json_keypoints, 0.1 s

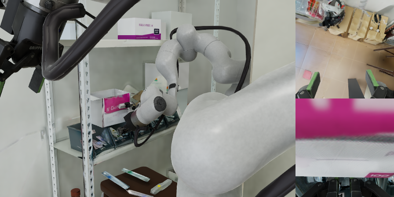R 548 -338 789, 73 -34 -60, -42 -91 1, 21. L 345 531 1168, 47 3 -88, -1 -100 -3, 91. Camera -48 917 1265, 33 -92 -21, -94 -34 0
{"right": {"points": [460.7, -297.8, 860.7, 556.5, -319.9, 789.0, 539.5, -357.0, 789.3]}, "left": {"points": [288.4, 527.6, 1274.3, 344.5, 475.4, 1166.7, 345.3, 585.9, 1170.3]}}

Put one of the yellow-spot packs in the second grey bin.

{"right": {"points": [462.2, -292.9, 855.3, 556.3, -320.3, 785.0, 546.9, -342.3, 785.0]}}
